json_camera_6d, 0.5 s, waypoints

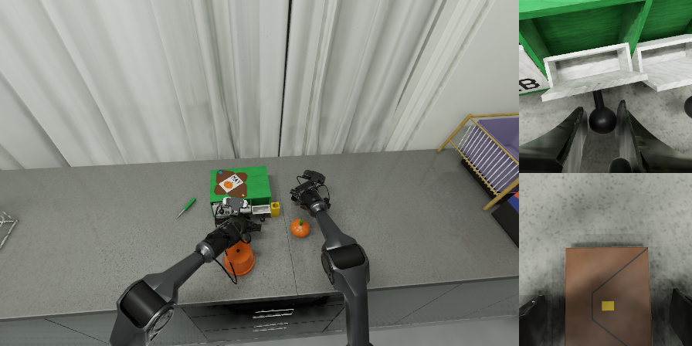R 204 113 1024, 23 25 94, 88 35 -31, 85. L -62 167 927, 12 -3 99, 98 14 -11, 19. Camera 854, 0 -66 -75
{"right": {"position": [0.204, 0.113, 1.024], "rotation": [0.405, -0.903, 0.141, 0.884, 0.347, -0.313], "gripper": 0.085}, "left": {"position": [-0.062, 0.167, 0.927], "rotation": [0.133, -0.990, -0.042, 0.984, 0.137, -0.114], "gripper": 0.019}}

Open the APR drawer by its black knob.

{"right": {"position": [0.204, 0.112, 1.022], "rotation": [0.405, -0.904, 0.139, 0.884, 0.349, -0.311], "gripper": 0.086}, "left": {"position": [-0.062, 0.177, 0.931], "rotation": [0.132, -0.991, -0.026, 0.984, 0.134, -0.114], "gripper": 0.013}}
